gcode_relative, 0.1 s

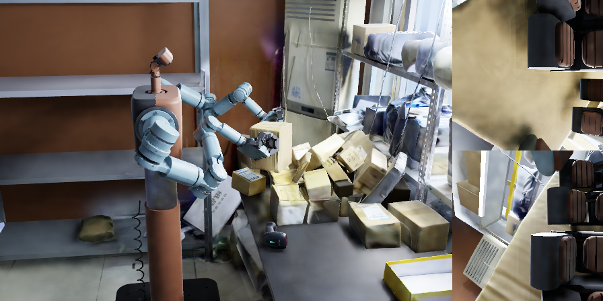R 486 -51 356, 56 51 65, -54 -37 75, 0, tips -72 -84 97, -68 -95 101, -40 -87 81, -14 -82 62, 5 -90 44. L 567 105 325, -18 -98 11, 43 -18 -88, 37, tips -75 80 104, -74 121 111, -56 143 112, -12 83 62, 8 92 53. Base. Head 0 50. Camera 46 -1875 966, 12 93 -34, 99 -13 0

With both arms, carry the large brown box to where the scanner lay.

T1 G91 G1 X0.2 Y-1.4 Z5.0 A0.4 B0.3 C0.6 S0.0
T2 G91 G1 X-1.5 Y-0.8 Z5.8 A0.5 B0.2 C0.6 S36.7
